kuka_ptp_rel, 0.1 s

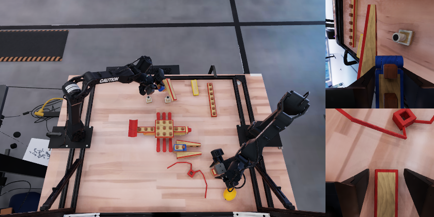R joints 49 82 30 -11 14 25, -188 -242 29, -17 47 -87, 94 34 0, 49. L joints 38 114 78 -13 23 107, 261 22 104, 7 -71 -70, -18 68 -71, 31. Camera -301 15 1024, 42 0 -91, -1 -100 0

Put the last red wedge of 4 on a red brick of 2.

R: PTP_REL {A1 0.02, A2 0.02, A3 0.07, A4 -0.04, A5 0.03, A6 0.03}
R: GRIP(45.4)
L: GRIP(0.0)
